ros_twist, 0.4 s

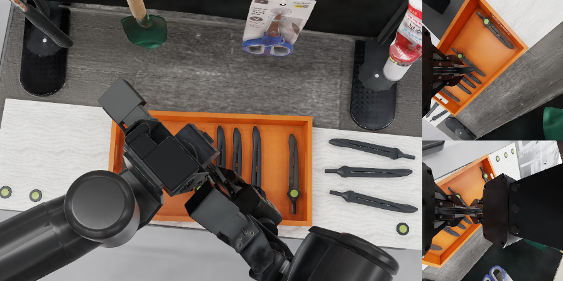R 416 -25 99, 61 40 -68, 72 -65 26, 13. L 449 10 96, 19 -18 -97, 71 -65 26, 13. Camera 298 -21 950, 21 2 -98, 9 -100 0

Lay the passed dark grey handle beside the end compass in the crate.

right_twist: {linear: {x: 0.000, y: 0.000, z: -0.001}, angular: {x: 0.00, y: 0.00, z: 0.00}}
right_gripper: {position: 0.002}
left_twist: {linear: {x: 0.001, y: 0.002, z: 0.002}, angular: {x: 0.01, y: 0.00, z: 0.00}}
left_gripper: {position: 0.031}
